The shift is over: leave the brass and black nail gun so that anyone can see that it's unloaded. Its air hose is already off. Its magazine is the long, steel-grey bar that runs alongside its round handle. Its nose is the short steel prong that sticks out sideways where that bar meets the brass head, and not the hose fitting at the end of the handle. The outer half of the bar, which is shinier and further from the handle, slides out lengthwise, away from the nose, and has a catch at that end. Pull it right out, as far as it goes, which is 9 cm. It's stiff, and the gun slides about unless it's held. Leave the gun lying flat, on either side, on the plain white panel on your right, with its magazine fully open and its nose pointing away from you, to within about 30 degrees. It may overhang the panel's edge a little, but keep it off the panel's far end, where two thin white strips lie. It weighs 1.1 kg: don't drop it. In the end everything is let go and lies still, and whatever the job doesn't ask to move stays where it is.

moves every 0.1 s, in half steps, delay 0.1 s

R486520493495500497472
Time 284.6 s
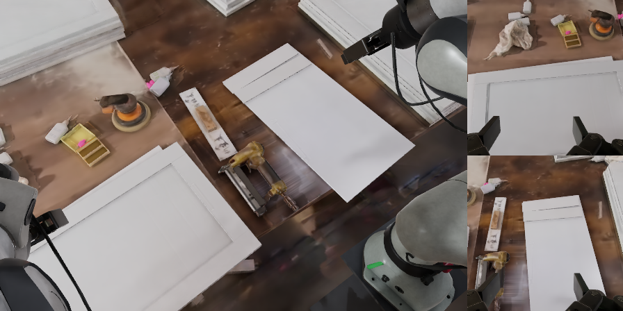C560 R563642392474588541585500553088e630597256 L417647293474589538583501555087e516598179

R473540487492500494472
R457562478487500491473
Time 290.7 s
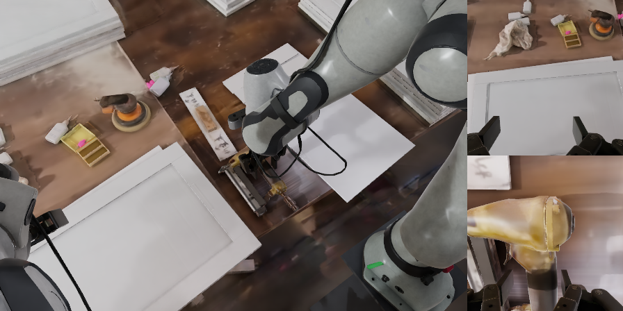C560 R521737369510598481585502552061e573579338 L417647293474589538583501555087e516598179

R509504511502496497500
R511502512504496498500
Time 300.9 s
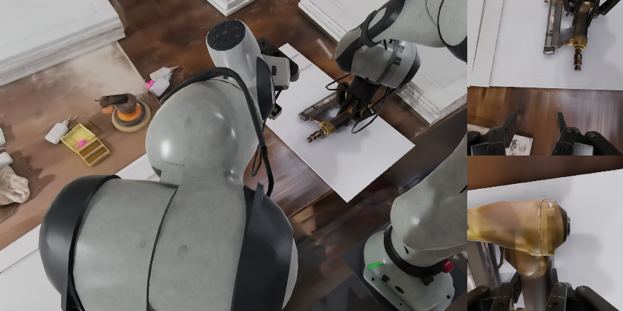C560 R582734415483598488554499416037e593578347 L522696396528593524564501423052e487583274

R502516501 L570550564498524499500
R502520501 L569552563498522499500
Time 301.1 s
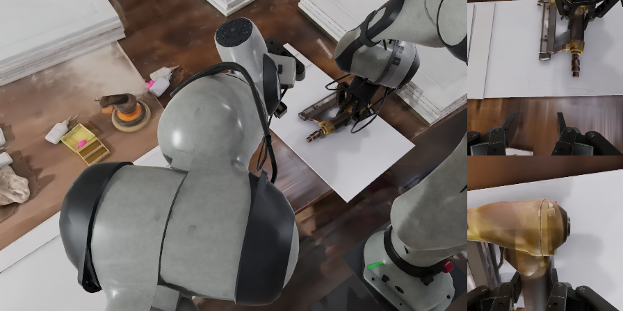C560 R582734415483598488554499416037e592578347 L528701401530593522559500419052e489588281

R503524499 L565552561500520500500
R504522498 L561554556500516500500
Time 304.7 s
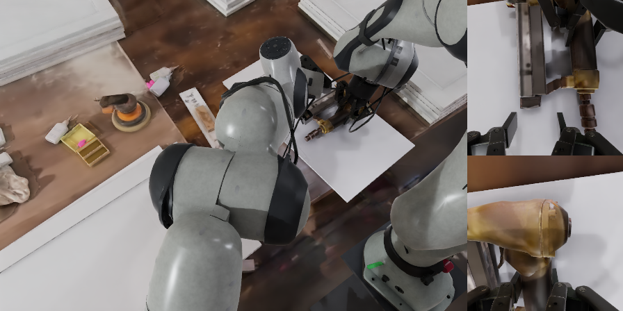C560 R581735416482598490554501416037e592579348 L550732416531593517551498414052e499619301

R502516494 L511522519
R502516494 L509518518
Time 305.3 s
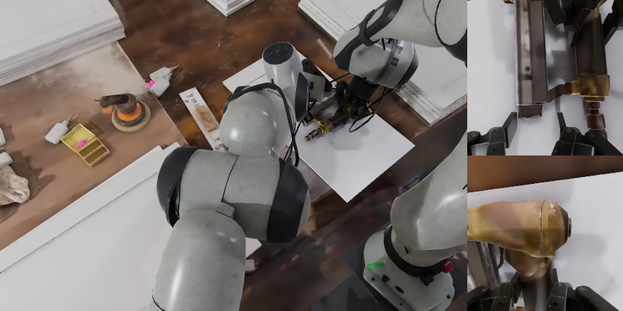C560 R581735416482598490554501416037e592579348 L552736417531593517551498414052e500623303

R502516494 L507510512
R502516494 L504506512
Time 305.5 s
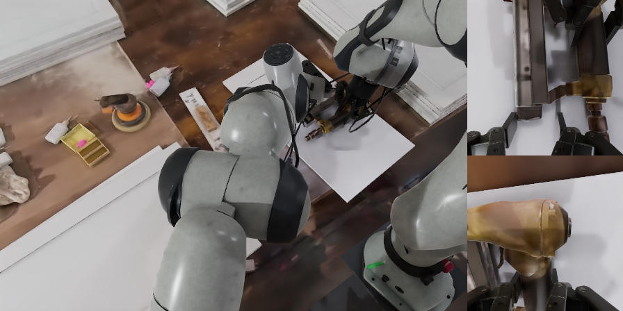C560 R581735416482598490554501416037e592579348 L552737417531593517551498414052e500624303

R502516494 L502502511
R502516494 L502500508
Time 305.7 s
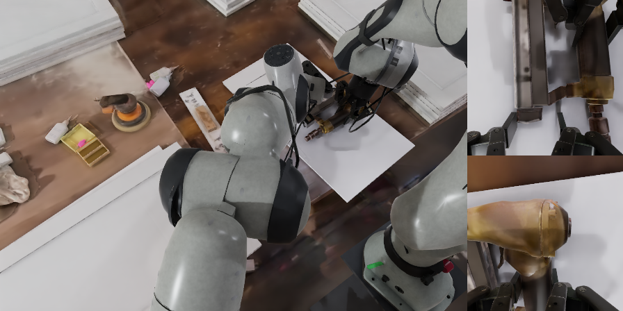C560 R581735416482598490554501416037e592579348 L552737418532593517551499414052e500624303

R502516494 L502498508
R502516494 L502500508
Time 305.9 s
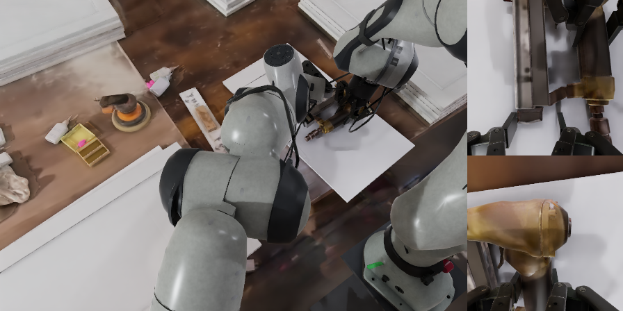C560 R581735416482598490554501416037e592579348 L552737418532593518551499414052e500624303

R502516494 L501500506
R502516494
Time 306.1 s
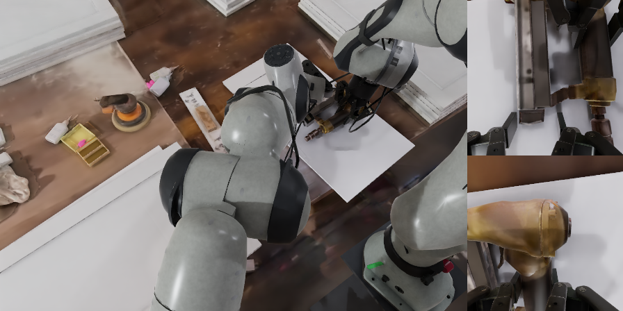C560 R581735416482598490554501416037e592579348 L552737419532593519551500414052e500624303

R502516494
R502516494
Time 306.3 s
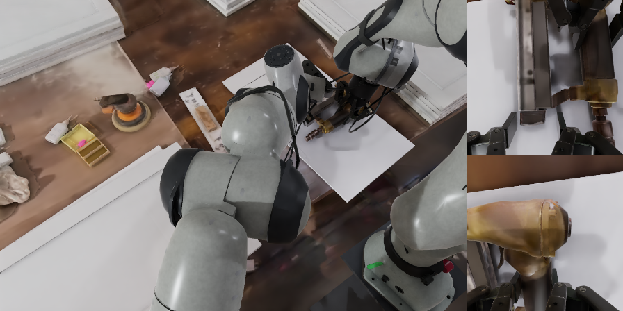C560 R581735416482598490554501416037e592579348 L552737419532593519551500414052e500625303

R502516494
R502516494
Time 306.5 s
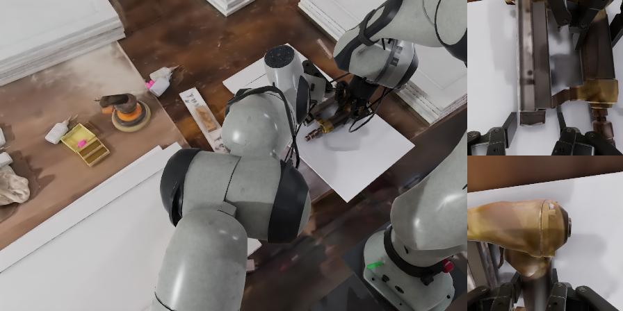C560 R581735416482598490554501416037e592579348 L552737419532593519552500414052e500625303

R502516494
R502516494 L498500499498500499460
R502516494 L498500499498500499460
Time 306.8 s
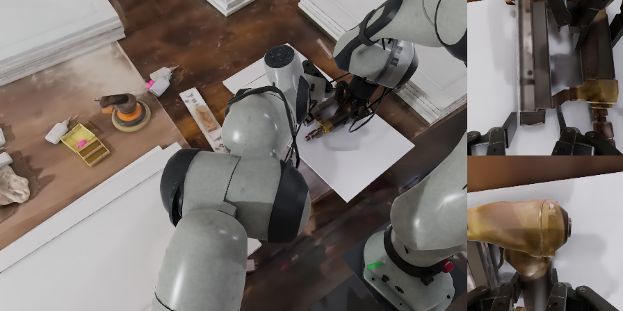C560 R581735416482598490554501416037e592579348 L552737419532593519552500414051e500625303

R502516494 L498500499498500499460
R502516494 L503500495498500499466
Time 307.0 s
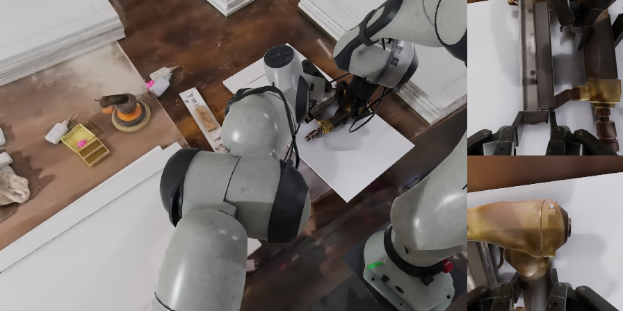C560 R581735416482598490555501416037e592579348 L552737420531593520552501415032e500625303

R502516494 L504502493498502499468
R502516494 L504502493498502499468
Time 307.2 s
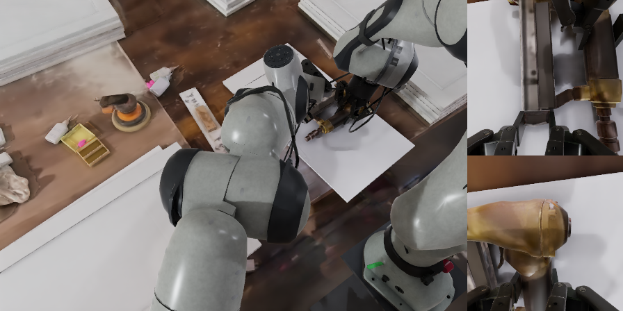C560 R581735416482598490555501416037e592579348 L552737420531593520552501415031e500625303

R502516494 L504502493498502499468
R502516494 L504502493
R502516494 L504502493
R502516494 L504502493
R502516494 L504502493
R510514499 L495502487497502501490
R519512503499502494490 L486502481
R528508509500502493490 L475502476495502504490
R536506515500502493490 L465502469494502506490
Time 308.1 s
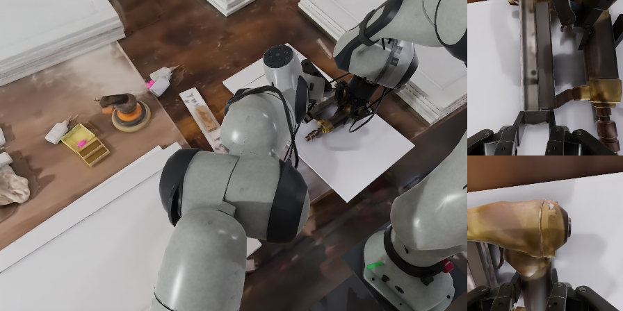C560 R581735416482598490555501416037e592579348 L552737420532593520552501415031e500625303

R543504519501502491490 L455502463493502507490
R552502523502502489490 L446502459493502507490
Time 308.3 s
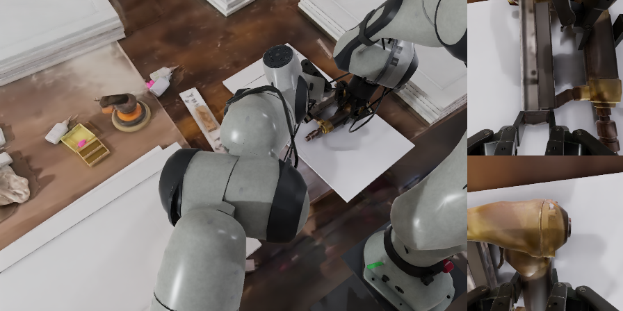C560 R581735416482598490556501417037e592579348 L552737419532593520552500415031e500624303

R557502526503502488490 L438502453492502509490
R561502531503504488490 L429502452493502510490
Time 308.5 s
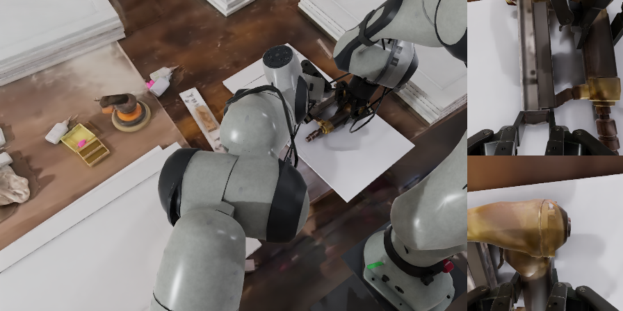C560 R581735416483598489556501417037e592579348 L552737418532593519552500415031e500624303

R561502531503506488490 L423502453493502510490
R560500533503508488490 L418504454493502510490
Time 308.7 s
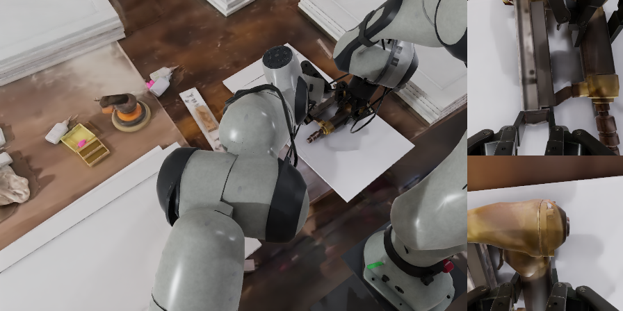C560 R582735416483598489557501418037e592579348 L551737417532593519552500415031e499622303

R561500534503508488490 L415504455495502511490
R561500534503508488490 L412504455495502511490
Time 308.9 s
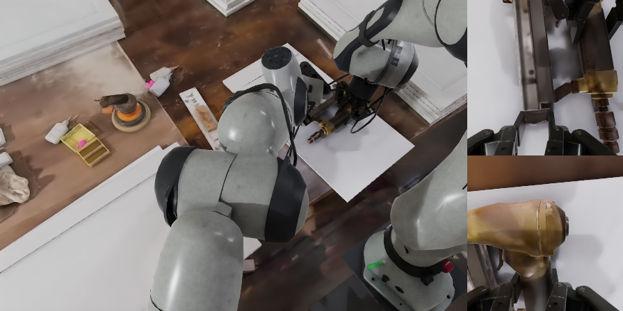C560 R582735416483598489558501418037e592579348 L550737416532593518552499415031e499621302

R561500534505508489490 L411506457495502511490
R560500536505510489490 L408506457495502511490
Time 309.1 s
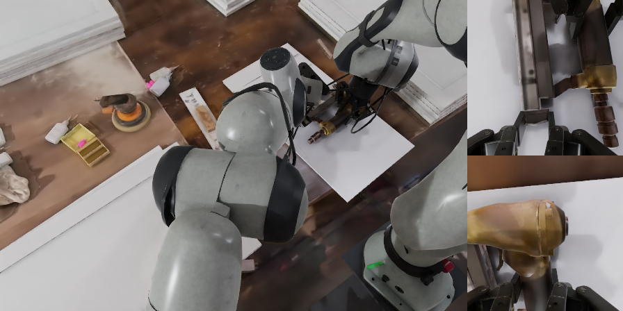C560 R582735416483598489558501418037e592579348 L549737415531593518553499415030e498620302

R560500536505510489490 L408506457496504509490
R560500536505510489490 L405506458496504509490
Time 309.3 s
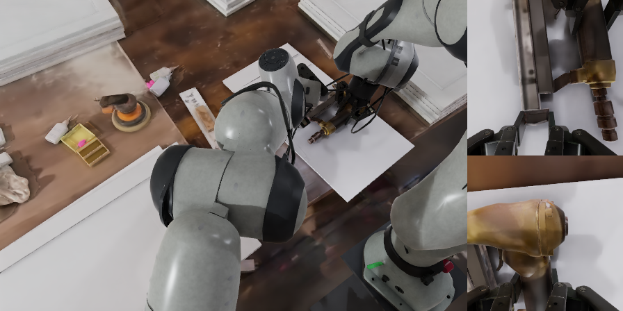C560 R582735416483598489558501418037e592579348 L548737414531593518553499415030e498619302

R562500537505510489490 L405506458496504509490
R563500535505510489490 L405506458496502509490
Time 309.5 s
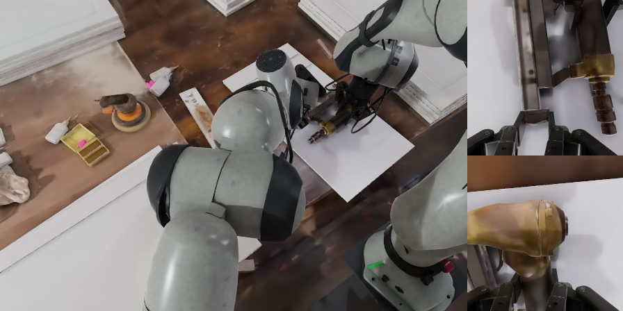C560 R582735416483598489558501418037e592579348 L546737413531593518552499415030e497618301

R563500535505510489490 L405506458496502509490
R563500535505510489490 L405506458496502509490
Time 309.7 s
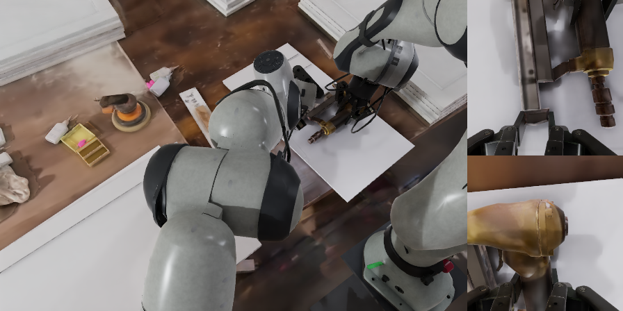C560 R582735416483598489558501418037e592579348 L545737412531593518552499415030e496617301

R563500535505508489490 L404506460496502509490
R563500535505508489490 L403506459496502509490
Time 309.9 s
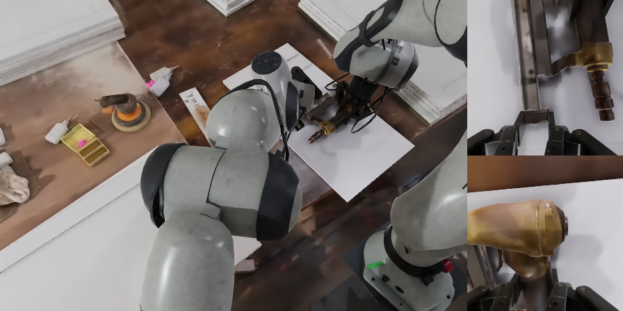C560 R582735416483598489558501418037e592579348 L544737411531594518552499415030e495616301

R565500536505508489490 L403506459496502509490
R565500536505508489490 L403504459496502509490
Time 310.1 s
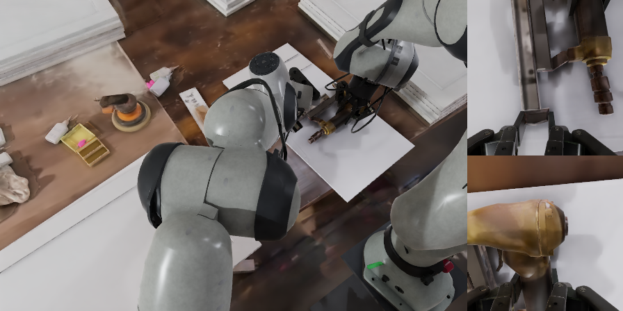C560 R582735417483598489558501418037e592579348 L542737410530594517552499415030e495615300

R565500536505508489490 L403504459496502509490
R566500535505508489490 L403504459497502508490
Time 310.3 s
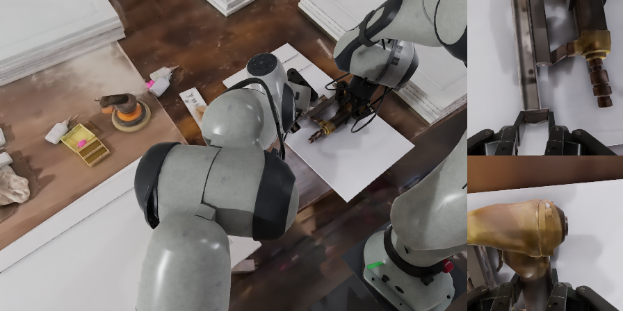C560 R582735417483598489558501418037e592579348 L540737409530594517552499415030e494614300

R566500535505508489490 L401504460497502508490
R566500535506508487490 L401504460497502508490
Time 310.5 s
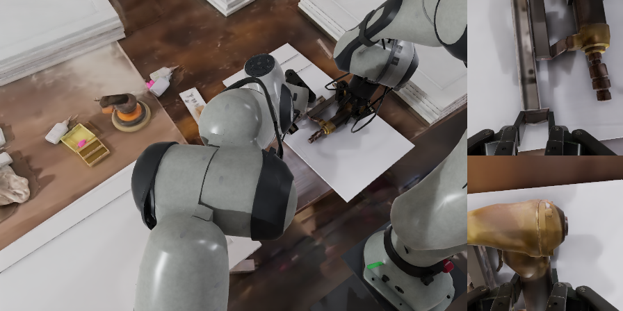C560 R582735417483598489558501418037e592579348 L539737408530594517552499415030e493613300

R566500535506508487490 L401504460497502508490
R500500500500500500490 L500500500500500500490
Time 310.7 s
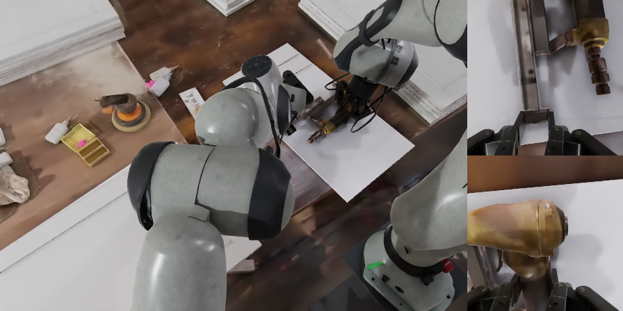C560 R581735417483598489558501419037e592579348 L537737407530594516552498415030e492612300

R500500500 L500500500
hold
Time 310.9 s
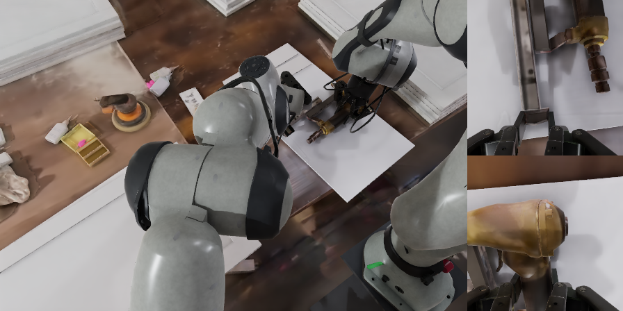C560 R581735417483598489558501419037e592579348 L537737407530594516552498415030e492612299

hold
R508500506498506499490 L492500494499500502490
R515500510499510497490 L483500489
R523500516501510496490 L473500482498500503490
R530500520502510494490 L465500477497500505490
R537500525502510494490 L457500471496500507490
R543500529503510492490 L449500465494500508490
R548500532504510491490 L442500461494500508490
R553500536504510491490 L437500458493500510490
R556500538504510491490 L432500454493500510490
R560500540505510489490 L427500451493500510490
R561500541505510489490 L424500449492500512490
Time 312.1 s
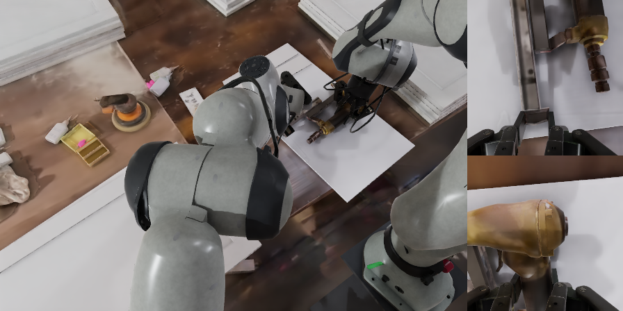C560 R581735417483598489558501419037e592579348 L537737407530594516552498415030e492611299

R563500542505510489490 L420500446492500512490
R565500544505510489490 L419502445492500512490
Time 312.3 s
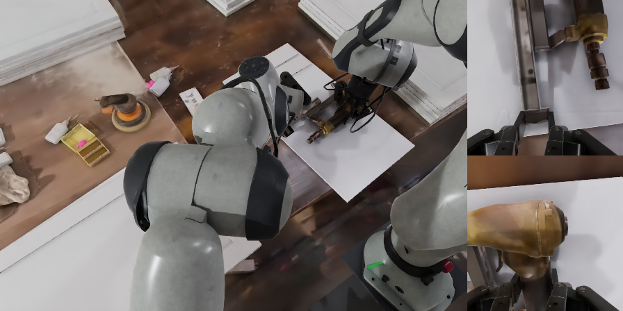C560 R581735417483598489558501419037e592579348 L536737406529594516552498415030e492610299

R565500544506510487490 L418502447493500510490
R565500546506510487490 L418502447493500510490
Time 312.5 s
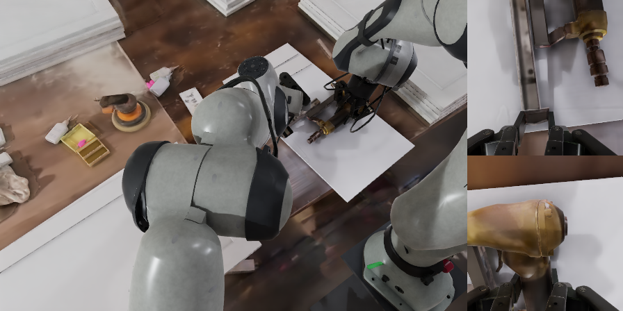C560 R581735417483598488558500419037e592579348 L535737405529594516553498415030e491610299

R565500546506510487490 L416504446493500510490
R565500546506510487490 L416504449493502510490
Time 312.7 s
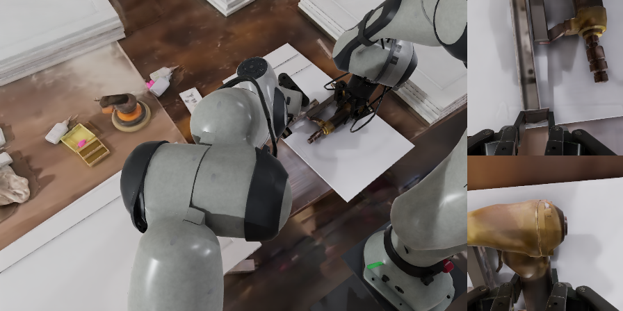C560 R581735417483598488558500419037e592579348 L534736404529594516553498415030e491609298

R565500546506510487490 L416504449493502510490
R567502547506510487490 L418504450493502510490
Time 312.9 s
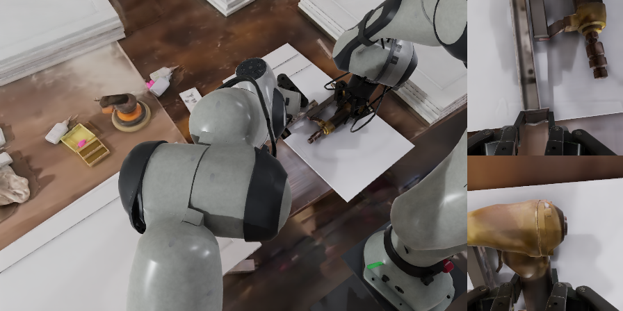C560 R581735417483598488558500419037e592579349 L533736404528595516553498415030e491608298

R567502547506510487490 L417504451493502510490
R567502547506510487490 L417504451493502510490
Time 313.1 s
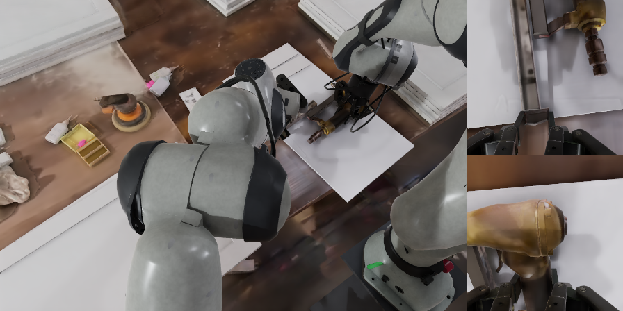C560 R581735417483598488558500419037e592579349 L533736403528595516553498415030e491608298

R567502547506510487490 L415506450493502510490
R567502547506510487490 L415506450493502510490
R567502547506510487490 L415506450493502510490
R567502547506510487490 L415506450493502510490
R567502547506512487490 L415506450493502510490
R567502547506512487490 L414506452493502510490
R567502547506512487490 L414506452493502510490
R567502547506512487490 L414506452493502510490
R567500547506512487490 L414506452493502510490
R555500537505512489490 L432504461496502507490
R541500528503512492490 L450504471497502505490
R527500518502512494490 L467502480499502502490
R513500509499512497490 L484502492500502500490
R507500504499512497490 L493500496501502498490
R500500500498512499490 L502500501
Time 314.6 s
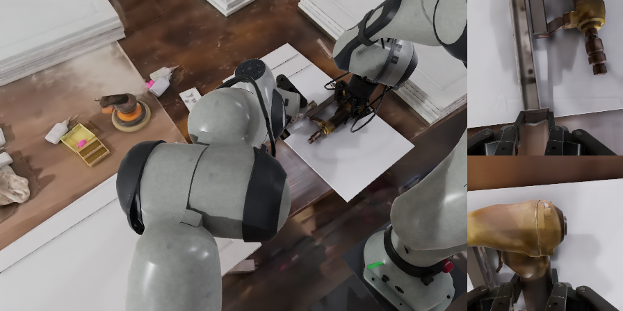C560 R581735417483598488558500419037e592579349 L533736403528595516553498415030e491608298

R500500500498512499524 L502500501502502497521
R500500500498512499524 L502500501502502497521
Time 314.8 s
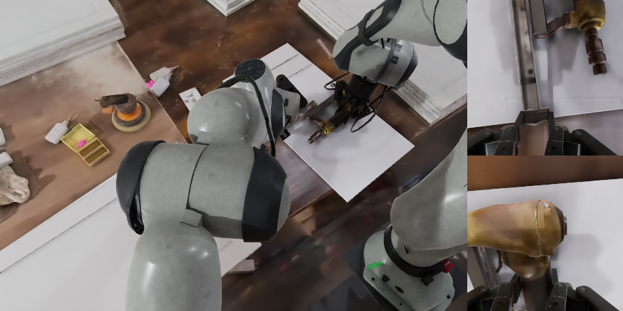C560 R581735417483598488558500419037e592579349 L533736403529595516553498415030e490608298

R500500500498512499524 L502500501502502497521
R501500498498510499519 L498500503503502499515
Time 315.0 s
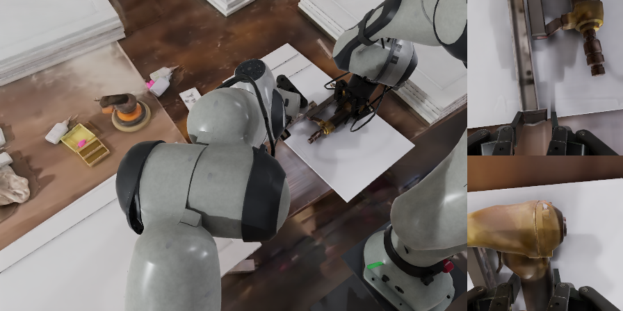C560 R581735418483598489556500417054e592579349 L535737402529594515553497415050e490608298

R502502494498504499507 L488498507
R501502491 L486496510
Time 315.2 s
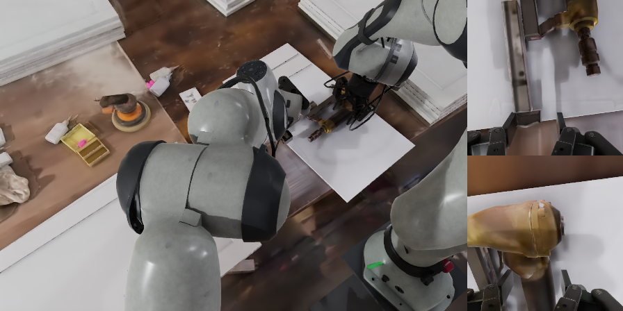C560 R581735418483598489554500416061e592579349 L535737402530594515552497415051e490608298

R501502491 L486496510
R500500493 L489496509
